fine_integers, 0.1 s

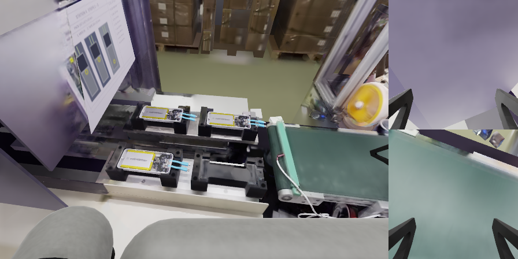R 374 -464 273, 65 14 -75, 25 -97 4, 85. L 162 463 503, 91 25 -32, -34 3 -94, 89. Base. Camera 62 59 676, 69 -1 -72, 0 -100 1
37389,-46404,27266,-28594,-3902,-10860,8542,16225,46272,50278,-15017,12878,-7931,8907,0,0,0

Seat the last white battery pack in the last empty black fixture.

35484,-51250,26964,-29087,-2514,-10825,8473,16218,46274,50288,-15017,12878,-7931,8907,-1,0,-7
